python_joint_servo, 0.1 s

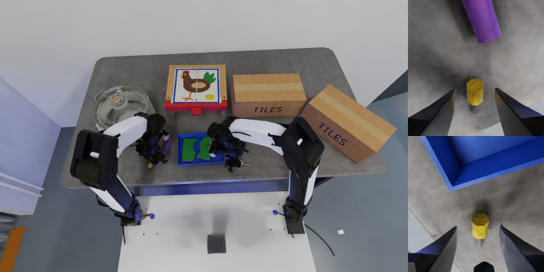R joints 48 108 71 -65 7 -23, 206 -115 30, -10 -26 -96, 94 -33 -1, 42. L joints -18 96 56 -61 -6 22, 217 252 30, -20 16 -97, -65 -76 0, 40. Camera -117 22 862, 47 0 -88, -3 -100 -2
right.servo_j([0.832, 1.886, 1.236, -1.141, 0.127, -0.394])
right.gripper.move(0.042)
left.servo_j([-0.319, 1.675, 0.974, -1.062, -0.106, 0.387])
left.gripper.move(0.040)

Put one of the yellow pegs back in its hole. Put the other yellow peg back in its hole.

right.servo_j([0.827, 1.884, 1.216, -1.108, 0.129, -0.399])
right.gripper.move(0.041)
left.servo_j([-0.317, 1.680, 0.952, -1.037, -0.110, 0.390])
